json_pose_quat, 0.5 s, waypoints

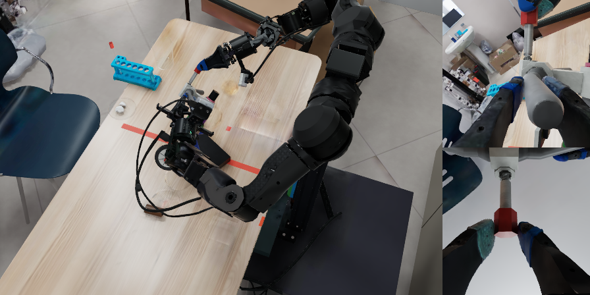R 366 -58 308, 74 58 -34, -27 72 65, 19. L 361 30 282, 33 -94 -8, -78 -22 -59, 15. Camera -20 739 1240, 21 -52 -83, -93 -38 0
{"right": {"position": [0.366, -0.058, 0.308], "rotation": [0.435, 0.036, 0.818, 0.375], "gripper": 0.019}, "left": {"position": [0.361, 0.030, 0.282], "rotation": [0.202, 0.439, -0.590, 0.647], "gripper": 0.015}}

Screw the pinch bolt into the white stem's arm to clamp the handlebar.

{"right": {"position": [0.366, -0.058, 0.307], "rotation": [0.438, 0.035, 0.816, 0.375], "gripper": 0.000}, "left": {"position": [0.363, 0.031, 0.283], "rotation": [0.199, 0.439, -0.589, 0.648], "gripper": 0.000}}
